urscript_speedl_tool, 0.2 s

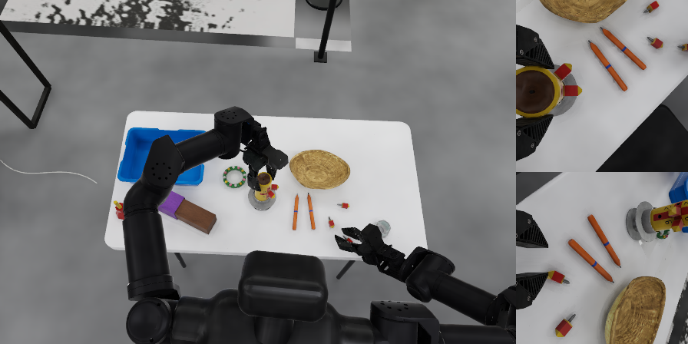R 314 1225 351, -47 71 52, 75 0 66, 31. L 37 1122 509, 17 97 -19, -73 -1 -69, 56. Camera 1298, 1 90 44, 100 -1 0

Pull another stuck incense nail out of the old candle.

speedl(in_tool([0.064, -0.028, 0.030, 0.00, -0.01, 0.00]), a=5) # right
rq_move(179) # right
speedl(in_tool([0.000, 0.000, 0.000, 0.00, 0.00, 0.00]), a=5) # left
rq_move(153) # left
